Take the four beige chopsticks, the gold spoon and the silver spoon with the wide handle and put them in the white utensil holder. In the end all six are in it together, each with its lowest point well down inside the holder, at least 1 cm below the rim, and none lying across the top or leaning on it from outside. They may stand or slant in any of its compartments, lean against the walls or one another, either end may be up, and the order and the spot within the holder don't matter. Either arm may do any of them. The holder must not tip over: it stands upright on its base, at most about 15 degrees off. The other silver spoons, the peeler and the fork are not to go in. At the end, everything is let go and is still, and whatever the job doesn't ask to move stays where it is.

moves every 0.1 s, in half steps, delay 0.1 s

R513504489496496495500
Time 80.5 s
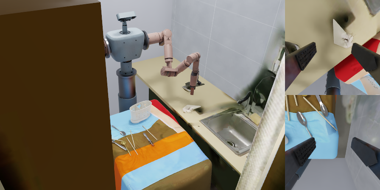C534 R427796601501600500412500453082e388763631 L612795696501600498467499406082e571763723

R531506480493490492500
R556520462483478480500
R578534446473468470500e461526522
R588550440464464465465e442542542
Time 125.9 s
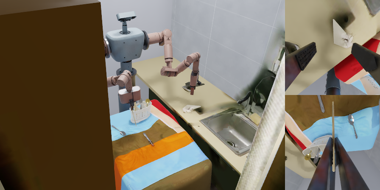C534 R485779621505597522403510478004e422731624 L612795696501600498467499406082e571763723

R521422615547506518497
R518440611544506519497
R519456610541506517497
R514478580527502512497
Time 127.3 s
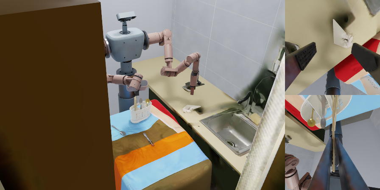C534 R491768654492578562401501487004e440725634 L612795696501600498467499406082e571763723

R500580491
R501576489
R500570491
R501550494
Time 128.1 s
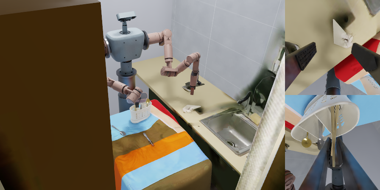C534 R491791650492578563401500488014e438731635 L612795696501600498467499406082e571763723

hold
hold
hold
hold
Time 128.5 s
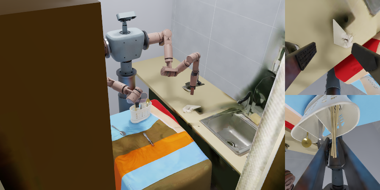C534 R491791650492578563401500488017e439731635 L612795696501600498467499406082e571763723

R501490489496500498500
R502478479494500499500
R507462447479500498500
R512448421466500496500
R514458405463498494540
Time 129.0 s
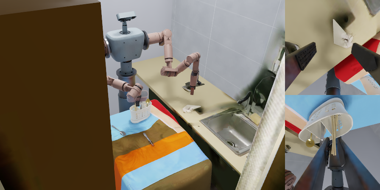C534 R492786644493584554401500487017e439727633 L612795696501600498467499406082e571763723

R515472399464500495540
R512486425477500497540
R507494452488500498526
R501498476496502500508
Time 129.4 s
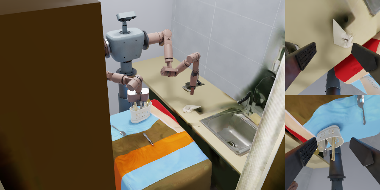C534 R494781626496593535401501487078e439716631 L612795696501600498467499406082e571763723

R501498494
hold
hold
hold
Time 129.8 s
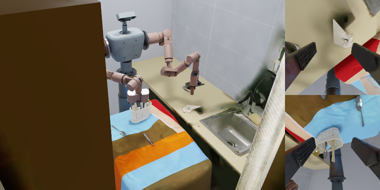C534 R494781624495594535401500487082e440714631 L612795696501600498467499406082e571763723

hold
hold
hold
hold
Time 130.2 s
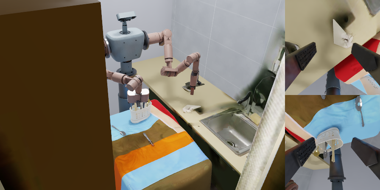C534 R494781624495594535401500487082e440714631 L612795696501600498467499406082e571763723

hold
hold
hold
hold
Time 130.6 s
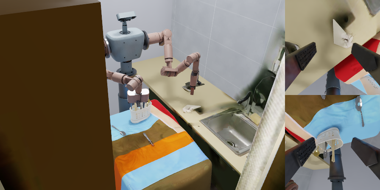C534 R494781624495594535401500487082e440714631 L612795696501600498467499406082e571763723

hold
hold
hold
hold
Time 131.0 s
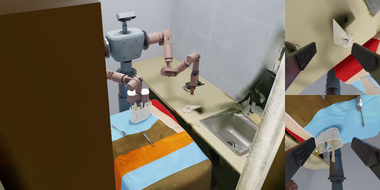C534 R494781624495594535401500487082e440714631 L612795696501600498467499406082e571763723

done
